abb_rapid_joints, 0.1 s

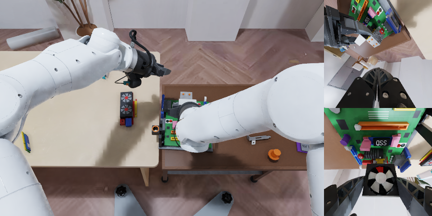R joints 29 -100 -63 -100 1 29 28, 515 -6 126, 71 0 -70, 0 100 0, 64. L joints -18 -54 41 -71 67 -24 31, 585 74 235, 32 -69 -65, 69 64 -34, 0. Camera 85 64 814, 51 3 -86, 5 -100 0
T_ROB_R: MoveAbsJ [28.5,-99.9,-63.3,-100.4,1.4,29.5,27.7], vmax, fine, tool0;
T_ROB_R: g_MoveTo 64.0;
T_ROB_L: MoveAbsJ [-17.7,-54.3,41.3,-71.1,66.9,-24.2,30.6], vmax, fine, tool0;
T_ROB_L: g_MoveTo 0.0;

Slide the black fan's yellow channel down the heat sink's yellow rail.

T_ROB_R: MoveAbsJ [26.7,-100.4,-63.9,-99.5,1.2,30.3,27.5], vmax, fine, tool0;
T_ROB_R: g_MoveTo 23.4;
